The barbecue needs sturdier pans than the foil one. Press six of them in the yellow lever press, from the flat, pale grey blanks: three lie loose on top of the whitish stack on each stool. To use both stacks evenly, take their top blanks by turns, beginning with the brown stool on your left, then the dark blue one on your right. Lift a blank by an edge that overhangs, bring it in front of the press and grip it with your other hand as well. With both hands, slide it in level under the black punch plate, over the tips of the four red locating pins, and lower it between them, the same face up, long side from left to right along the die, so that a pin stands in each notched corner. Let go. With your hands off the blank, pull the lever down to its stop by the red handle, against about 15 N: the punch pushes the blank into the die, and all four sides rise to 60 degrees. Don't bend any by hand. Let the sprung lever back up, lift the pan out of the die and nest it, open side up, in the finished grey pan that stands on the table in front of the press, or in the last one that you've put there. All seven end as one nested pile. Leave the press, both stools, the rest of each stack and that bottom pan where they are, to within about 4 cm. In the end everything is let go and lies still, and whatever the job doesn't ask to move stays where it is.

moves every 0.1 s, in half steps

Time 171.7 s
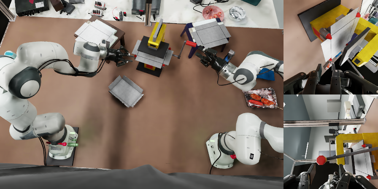C570 R587734407425503566500600496054e697679286 L490763409588546509527435571026e382660327

R504462535509496501500e512516519 L510492503
R507464527509498501500e512516512 L507494504
R509466524509498501500 L505496503
R511466525510498499500 L503500502
R511466525510498499500
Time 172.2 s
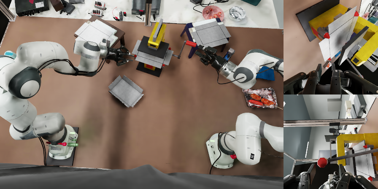C570 R587733409424502565500600497054e697680287 L490762410588546509527434570026e382660327

R508470521509498501500
R504478512506500501500
R501488505
R501496498
hold
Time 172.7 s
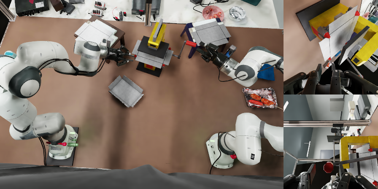C570 R587730411424500565499600499054e698681288 L491762409589545508527435571026e382660327

hold
hold
R499502497
R498502496
R498502496
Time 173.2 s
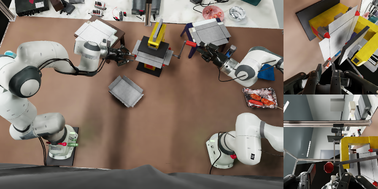C570 R587730411424500565500600500054e698681288 L491762410589545508527435571026e382661328

R498502496
hold
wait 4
R492498505
R486498508
R466498517
